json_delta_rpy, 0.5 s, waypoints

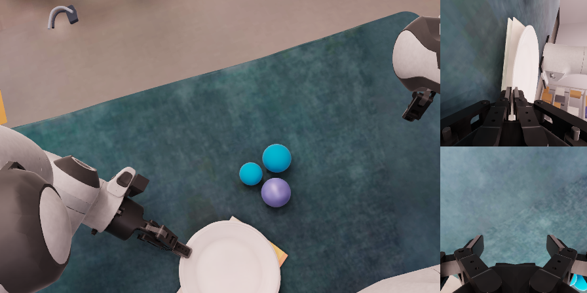R 339 -479 203, 0 0 -100, -64 77 0, 84. L 271 35 43, -63 -62 -46, -33 -33 89, 3. Camera 41 44 988, 40 -16 -90, -37 -93 0

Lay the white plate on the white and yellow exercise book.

{"right": {"position": {"x": 0.2, "y": 0.1, "z": -0.1}, "rotation": {"roll": 0.1, "pitch": 0.0, "yaw": 0.0}}, "left": {"position": {"x": -4.2, "y": -4.7, "z": -3.7}, "rotation": {"roll": -0.6, "pitch": 0.1, "yaw": 0.1}, "grip": 0.00}}
